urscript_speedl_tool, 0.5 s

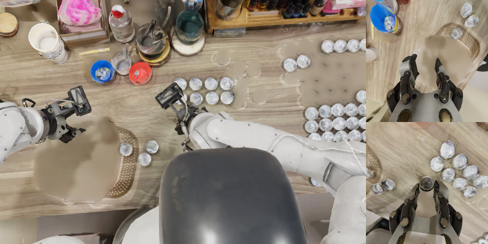R 6 1295 219, -29 90 33, 78 2 62, 36. L -284 1242 195, 42 88 20, 43 0 -90, 42. Camera 1342, 0 99 16, 100 0 0

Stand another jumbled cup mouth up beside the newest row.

speedl(in_tool([-0.001, 0.000, 0.012, -0.02, -0.01, -0.02]), a=5) # right
rq_move(181) # right
speedl(in_tool([-0.003, -0.002, -0.002, 0.00, -0.03, -0.01]), a=5) # left
rq_move(166) # left
